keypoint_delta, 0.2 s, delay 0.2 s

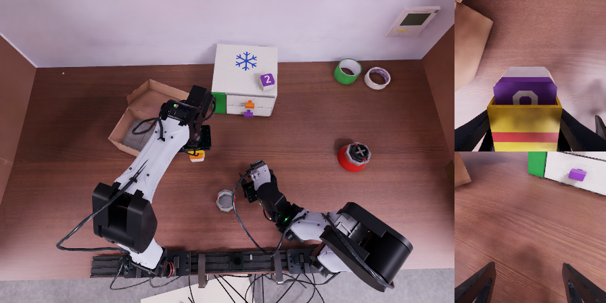R 76 839 248, -38 48 79, 90 0 44, 64. L -98 751 310, -1 99 12, 100 -1 9, 46. Camera 894, 0 93 36, 100 0 0

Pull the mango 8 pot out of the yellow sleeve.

R499499500491498496497498503 L560538515473501502510499484
